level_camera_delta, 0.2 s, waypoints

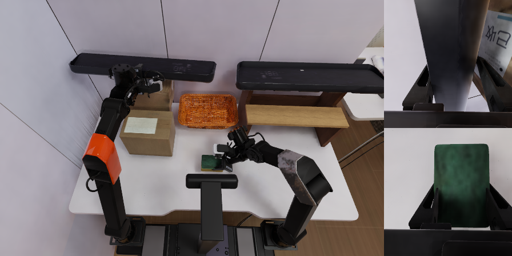R 85 826 363, -72 69 3, 4 -1 100, 51. L -203 562 634, 10 29 95, -4 96 -29, 53. Camera 901, 0 84 55, 100 1 0

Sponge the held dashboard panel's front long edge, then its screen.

R498527499500499498459 L499512513496500498459
